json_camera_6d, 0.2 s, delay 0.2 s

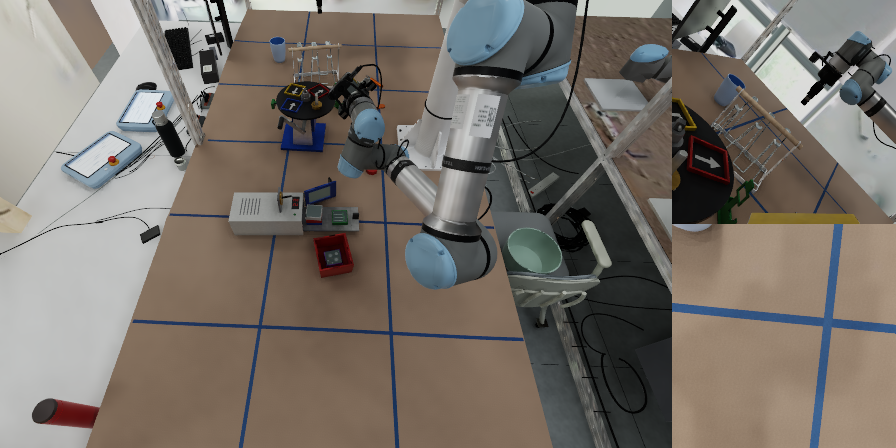R -85 -1098 1750, 3 57 82, -7 -82 57, 87. L 55 -430 1108, -10 -61 79, 70 -61 -38, 56. Camera 1048, 1 -55 -83
{"right": {"position": [-0.085, -1.098, 1.750], "rotation": [-0.997, 0.071, -0.015, -0.067, -0.817, 0.573], "gripper": 0.087}, "left": {"position": [0.055, -0.430, 1.108], "rotation": [-0.706, -0.511, -0.490, 0.700, -0.606, -0.378], "gripper": 0.056}}

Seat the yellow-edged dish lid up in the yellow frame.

{"right": {"position": [-0.085, -1.098, 1.750], "rotation": [-0.997, 0.071, -0.015, -0.067, -0.816, 0.574], "gripper": 0.087}, "left": {"position": [0.082, -0.546, 1.059], "rotation": [-0.552, -0.412, -0.725, 0.832, -0.212, -0.513], "gripper": 0.016}}
